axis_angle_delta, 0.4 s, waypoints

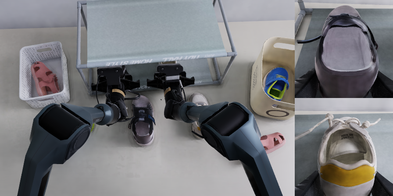R 512 -65 26, 90 5 -43, 5 -100 0, 59. L 495 122 27, 88 7 -47, 8 -100 -1, 62. Camera 9 8 855, 43 0 -90, 0 -100 0

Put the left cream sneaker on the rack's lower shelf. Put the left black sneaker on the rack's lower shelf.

right position: 0.0 -0.1 0.1; rotation: 0.10 -0.96 -0.25 0.9; gripper: 7.4
left position: 0.0 0.0 0.0; rotation: 0.06 -0.82 0.57 0.1; gripper: 7.7
